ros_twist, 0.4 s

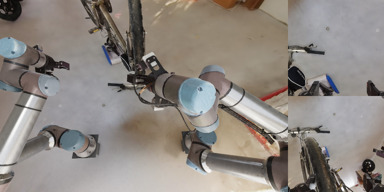R 173 -6 760, 67 44 -59, -24 89 39, 87. L 376 463 594, 47 0 -88, -1 100 -1, 87. Camera -172 -5 1198, 50 -3 -87, -4 -100 1

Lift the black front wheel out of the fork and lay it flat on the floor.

right_twist: {linear: {x: 0.152, y: -0.070, z: 0.208}, angular: {x: -0.23, y: -0.19, z: 0.07}}
right_gripper: {position: 0.087}
left_twist: {linear: {x: 0.000, y: 0.000, z: 0.000}, angular: {x: 0.00, y: 0.00, z: 0.00}}
left_gripper: {position: 0.087}
